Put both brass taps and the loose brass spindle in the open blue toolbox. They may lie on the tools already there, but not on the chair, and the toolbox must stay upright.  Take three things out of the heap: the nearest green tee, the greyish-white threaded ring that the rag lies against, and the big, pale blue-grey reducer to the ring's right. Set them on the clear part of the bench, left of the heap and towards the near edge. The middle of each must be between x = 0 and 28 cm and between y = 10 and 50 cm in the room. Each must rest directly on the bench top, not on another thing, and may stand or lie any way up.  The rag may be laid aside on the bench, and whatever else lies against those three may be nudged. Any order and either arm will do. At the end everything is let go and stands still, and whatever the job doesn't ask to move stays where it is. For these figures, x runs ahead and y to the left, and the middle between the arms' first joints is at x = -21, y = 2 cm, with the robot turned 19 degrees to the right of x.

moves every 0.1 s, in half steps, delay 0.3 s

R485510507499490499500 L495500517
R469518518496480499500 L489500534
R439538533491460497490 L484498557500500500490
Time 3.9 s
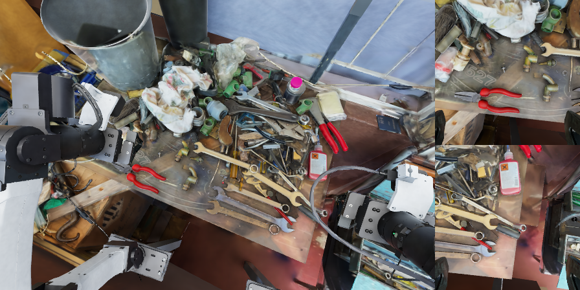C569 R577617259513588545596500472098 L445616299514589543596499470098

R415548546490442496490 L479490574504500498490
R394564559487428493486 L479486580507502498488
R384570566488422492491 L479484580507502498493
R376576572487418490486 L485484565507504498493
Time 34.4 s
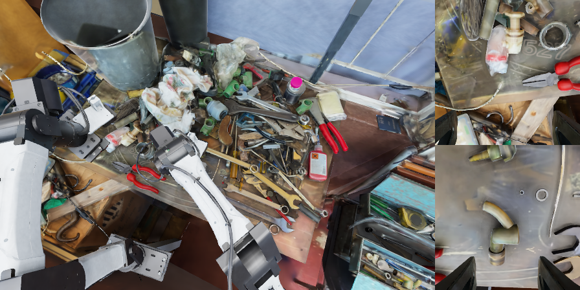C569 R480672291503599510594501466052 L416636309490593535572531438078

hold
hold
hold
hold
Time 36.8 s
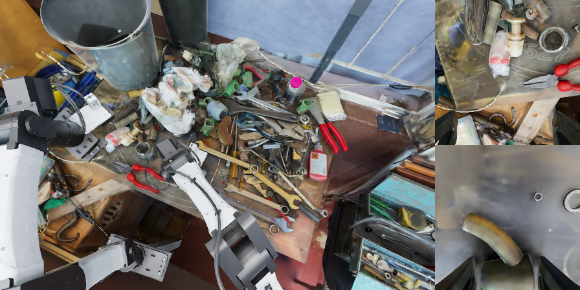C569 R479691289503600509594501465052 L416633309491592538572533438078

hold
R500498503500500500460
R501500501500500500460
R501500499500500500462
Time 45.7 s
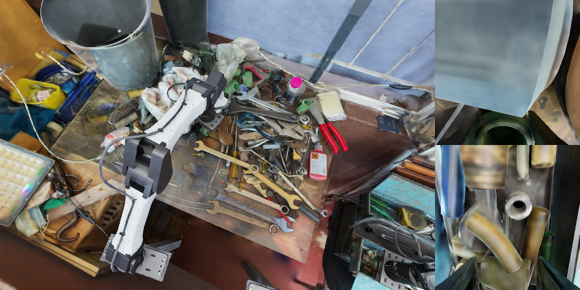C569 R639714216509600497455501411049 L495682341504599510577503436037

R499464501 L488480478
R499426501 L481452471
R504388504 L477424469
R511362505501500493500 L477392469
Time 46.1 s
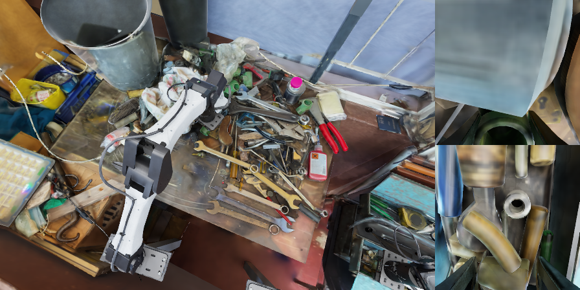C569 R637714215506600496455499411049 L494682340505599510577502436037

R513354507501502490500 L471372470
R506384503501502493500 L471378478
R493416499 L473394482
R491446497 L471432484
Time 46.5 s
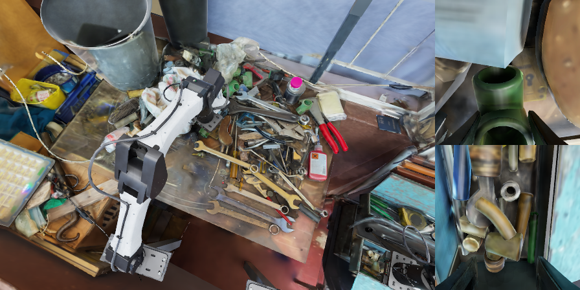C569 R639700216508600497455501411049 L494673336507599508576499435037

R494462500 L473460485500498506490
R506464503 L474474489500498506490
R510464504501502493500 L479474496
R513464504503502491500 L479472499
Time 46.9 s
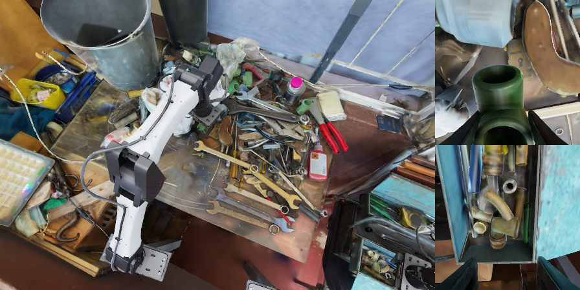C569 R637694215505600496455499411049 L493663334508599508576499435037

R516464504503502491500 L480472500
R516468504503502491500 L482472502506498503490
R510478504501502493500 L485476505506498503490
R503492503 L489484506
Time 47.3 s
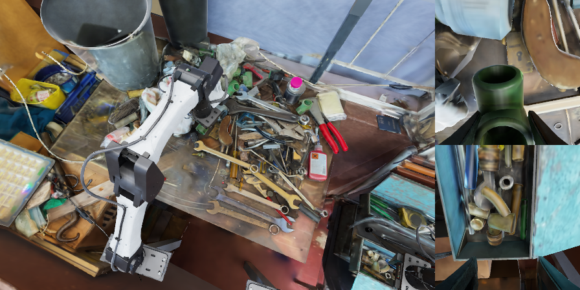C569 R637692215505600496455499411049 L492663333507600506576499435037

L496496504
R497506500 L499506501
R497506500 L500508500
R497504500 L500508500
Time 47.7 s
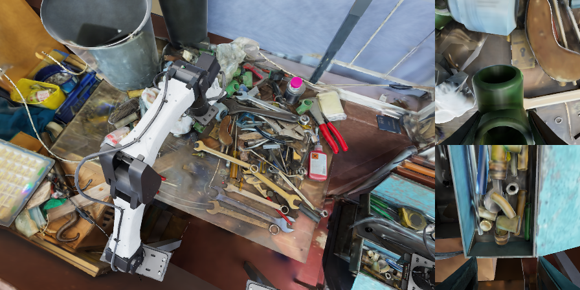C569 R639689216509600497454501411049 L491659334507599509576500436037

R497504500 L501508501
R497504500 L503508500
R497504500 L503508500
R497504500 L501508501
R497504500 L501508501
R497504500 L501508501
R499504499 L496508493499508501490
R499504499 L490508485497518503490
R497504497 L477508467496538504490
R497504497 L465500456497552503490
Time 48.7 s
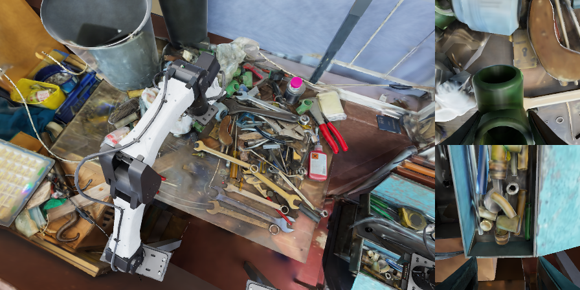C569 R638689216509600497454501411049 L490659334507599510576501435037

R499504499 L452484454500568500490
L448474462503578497490
L447480469503586494490
L446492470498592496490
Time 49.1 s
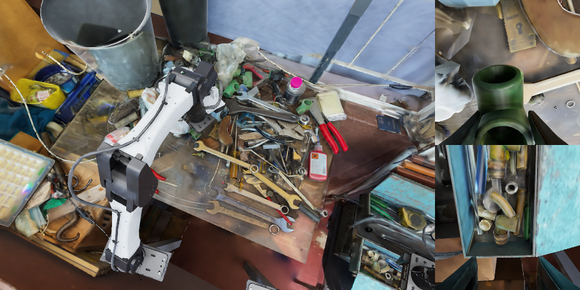C569 R638689216509600496454501411049 L485663327503600502561500421037

R486490506 L443502479496594493490
R472478515 L440504487494596492490
R441452530501496501500 L432508496494596489490
R420422543 L424512499494598486490
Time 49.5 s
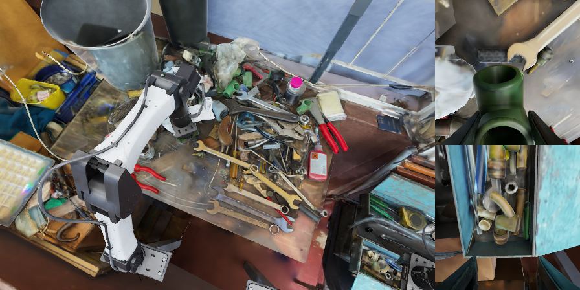C569 R638689216508600496454501411049 L474662323502600499525498403037

R401400555503492497500 L432534496493586487490
R388396562504492498500 L443556490490576488490
R379410569501486501507 L476578485491554489490
R372422574500484506507 L497590489493534490490
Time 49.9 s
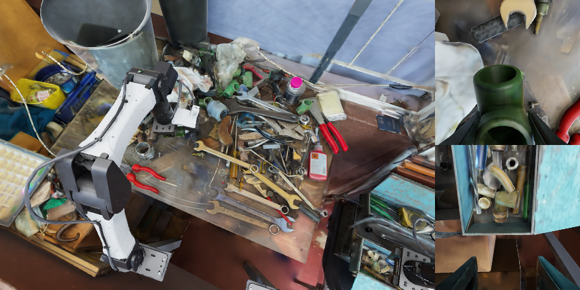C569 R626679224510600498460502408049 L459664326504600496480497402037

R373434581499478507509 L511586491494518492490
R377440585497476509505 L514574497497510492490
R385446592497476506509 L513562498497506492490
R392446602500476503507 L513554495497504492490
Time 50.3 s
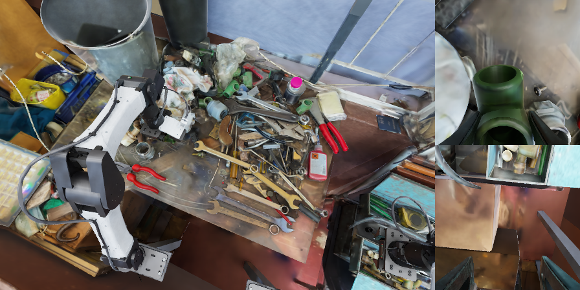C569 R609667237510599500472503404058 L455674325504600492464494407037

R388456597501476501510 L513542493496502493490
R382468592501476501506 L511532488494500492490
R373484581497476503507 L511522486493500493490
R370496578497474503505 L510520484493500493490
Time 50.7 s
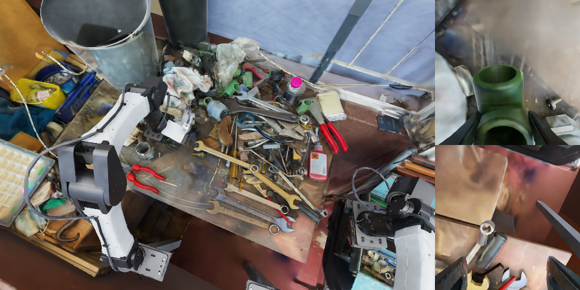C569 R589660255509600502492503400069 L455680326505600494461496408037

R369502571497474503507 L509520481491500495516
R367506570499474501505 L508520480491500495516
R366508565499476501506 L507496484491500495515
R363512565500476500500 L504470490496500496500
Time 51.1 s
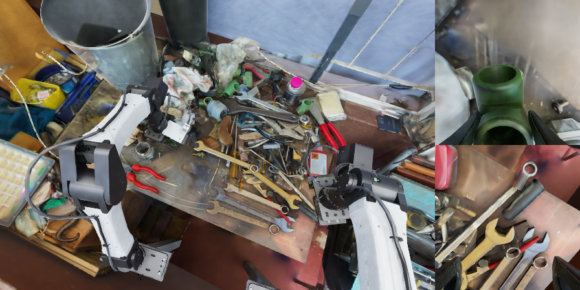C569 R564659270507600503516502401079 L456681326506600494461497408044

R363516563500478500506 L500420494
R361518561500480500500 L496378499
R363520563501486501506 L474344492514500500500
R361520561501488501505 L450330474525500499500
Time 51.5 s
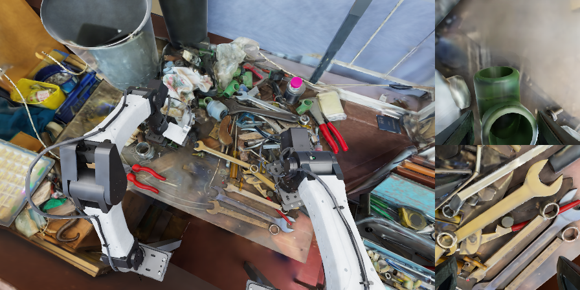C569 R542662279506600503532501405085 L457680325507599492461495408052

R360522560500492500507 L425326456538498503500
R360524557500494500505 L413322455548500507500
R361534553499498499505 L408332457553500514500
R365544546 L409344462554500519500
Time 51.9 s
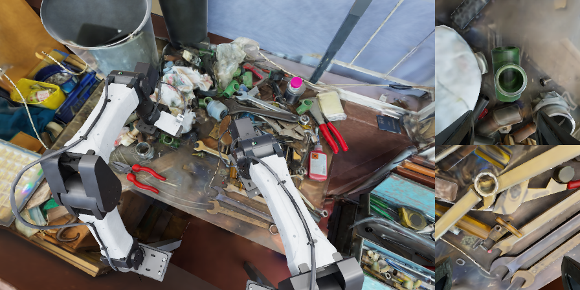C569 R518666289505600505543502410093 L452658326509599504462508408052

R386550538494504497500 L416366469549498522500
R406552529493506496500 L423378476544498523500
R441542516493506496500 L440408484533498520500
R463530507493508496500 L453426491527498518500
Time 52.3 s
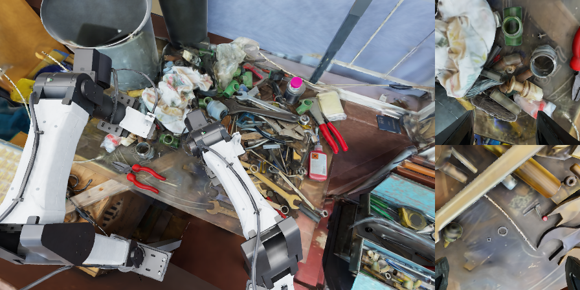C569 R493672299503600507548505412097 L438632320505595532463532413052

R489516495491506495500 L472446498520498514500
R500508492494506494500 L480456500516498510500
R508508488494504494500 L487460502516496507500
R508508488494502494500 L487462502514496505500
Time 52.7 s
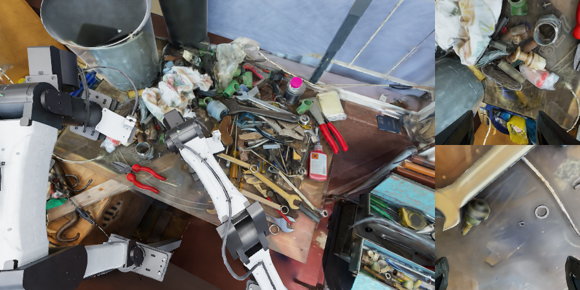C569 R483678303503600506546504411097 L432624317499591541460537416052

R507506490496502496500 L489464500513496507500
R505506491 L489464500513496507500
R504506493 L489468500511496505500
R503504494 L493476499510498504500
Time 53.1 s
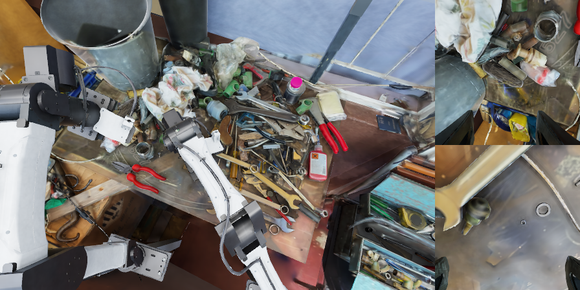C569 R484678303504600505545502411097 L431623318498590543460538417052

R501502496 L496488502
L499498504
L500504506
L502504504
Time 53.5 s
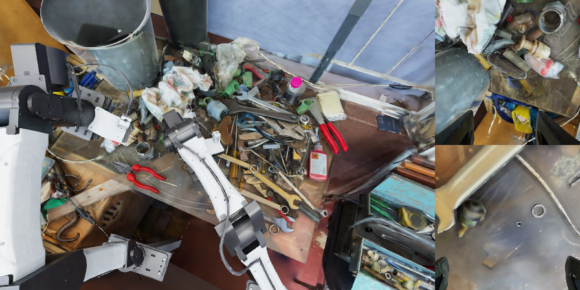C569 R484678302506600504545501411097 L430619317495588547460541418052

L500506503
L501506501
L501506501
L500506500
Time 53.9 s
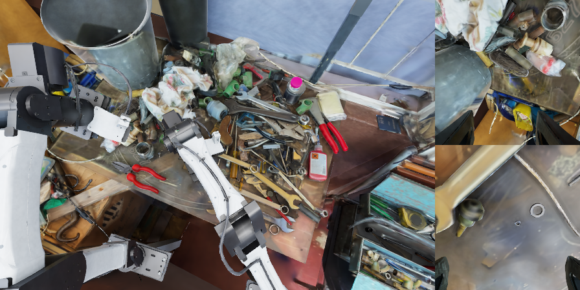C569 R484678302506600504545501411097 L430618317495588548460542419052

L500506500
L500506500
L500506500
R494514506 L500506500
R490526513 L500506500
R485538519 L500506500
R484544523 L501506499
R486540520 L503506500
R489534517 L503506500
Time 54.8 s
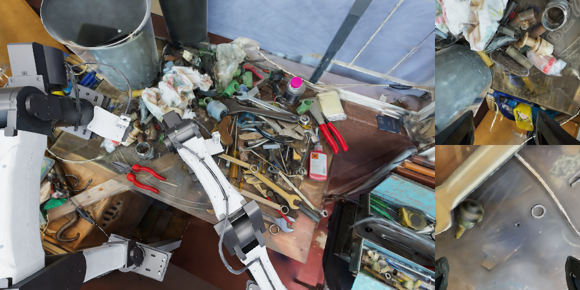C569 R483682303506600503545500411097 L430618317495588548460542419052

R490526516
R490522516
R490520516
R490520516
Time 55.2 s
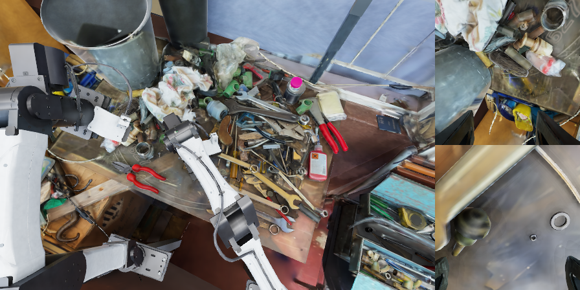C569 R482688304507600502545498411097 L430619317495588547460542418052

R492516512503498503493
R495514509503498503493
R496512507501498501495
R496510507
